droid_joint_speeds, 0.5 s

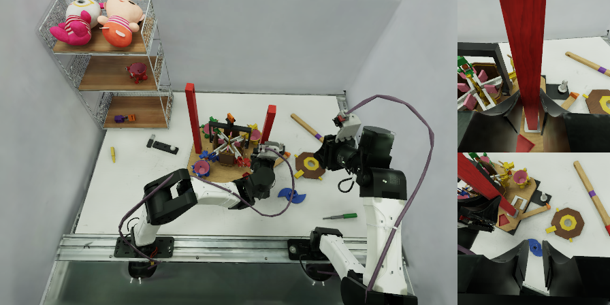R joints -5 52 72 -58 -22 -10, 232 -267 295, 77 30 -56, 31 -95 -8, 20. L joints -71 115 69 46 -64 0, 312 -104 189, 99 -11 0, -11 -99 0, 22. Camera -160 31 953, 51 -2 -86, 1 -100 3

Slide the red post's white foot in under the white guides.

[0.00, 0.00, 0.00, 0.00, 0.00, 0.00, 0.77, 0.00, 0.01, 0.01, 0.00, 0.00, 0.00, 1.00]
